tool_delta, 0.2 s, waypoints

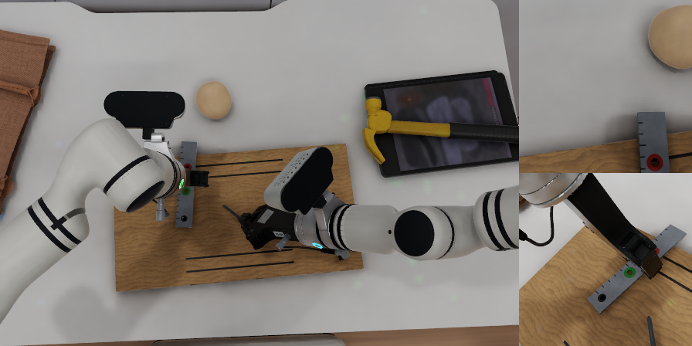R 10 794 136, -59 79 17, 60 28 75, 3. L -88 815 206, 8 97 21, 100 -7 -3, 36. Camera 853, 4 97 26, 100 -4 0

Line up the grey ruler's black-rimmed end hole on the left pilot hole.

R505490507502504550497 L500498497500500500502
